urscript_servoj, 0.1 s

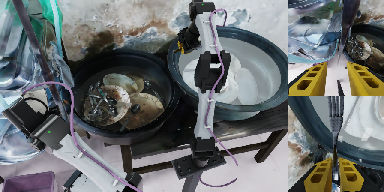R joints -17 115 128 -87 -13 66, 412 -314 251, 32 13 -94, -93 -14 -34, 11. L joints 40 39 65 -66 33 24, 189 274 312, 84 1 -55, 2 -100 2, 39. Camera -362 129 945, 62 -21 -76, -32 -95 0
servoj([-0.2949, 2.0023, 2.2321, -1.5238, -0.2183, 1.1521]) # right
rq_move(224) # right
servoj([0.6999, 0.6874, 1.1317, -1.1533, 0.5680, 0.4124]) # left
rq_move(147) # left

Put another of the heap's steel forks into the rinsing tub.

servoj([-0.3999, 2.1186, 2.2647, -1.4175, -0.1961, 1.1165]) # right
rq_move(242) # right
rq_move(145) # left
